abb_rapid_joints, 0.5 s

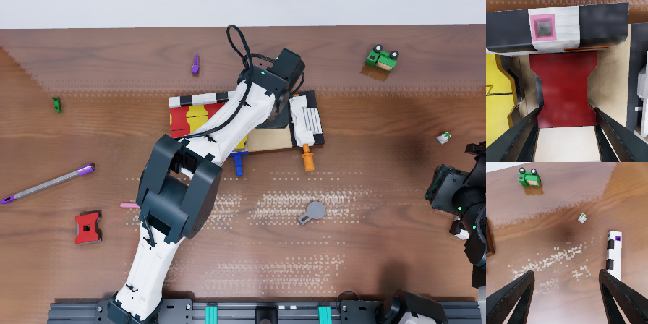R joints -18 48 45 -42 0 0, 247 -337 204, 67 -24 -70, -33 -94 0, 62. L joints -34 135 113 -55 -8 -34, 444 1 52, 28 2 -96, 5 -100 0, 52. Camera 54 30 794, 35 2 -93, 0 -100 -2
T_ROB_R: MoveAbsJ [-18.1,47.6,44.7,-41.8,0.2,0.3], vmax, fine, tool0;
T_ROB_R: g_MoveTo 62.4;
T_ROB_L: MoveAbsJ [-33.8,135.4,113.2,-55.3,-7.9,-34.1], vmax, fine, tool0;
T_ROB_L: g_MoveTo 52.2;

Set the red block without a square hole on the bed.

T_ROB_R: g_MoveTo 62.0;
T_ROB_L: MoveAbsJ [-33.2,137.1,114.1,-55.6,-7.9,-34.6], vmax, fine, tool0;
T_ROB_L: g_MoveTo 11.3;
